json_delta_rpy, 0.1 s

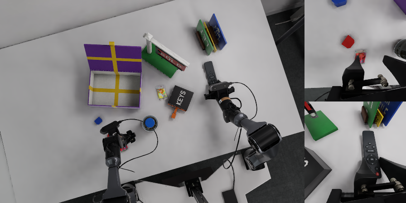R 371 -234 17, 73 0 -68, 0 -100 0, 39. L 231 248 49, 0 -11 -99, 17 -98 11, 67. Camera 223 105 1470, 10 -2 -99, -27 -96 -1

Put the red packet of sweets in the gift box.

{"right": {"grip": 0.25}, "left": {"position": {"x": -2.0, "y": 1.6, "z": 1.0}, "rotation": {"roll": 0.8, "pitch": -0.1, "yaw": -0.2}, "grip": 0.68}}
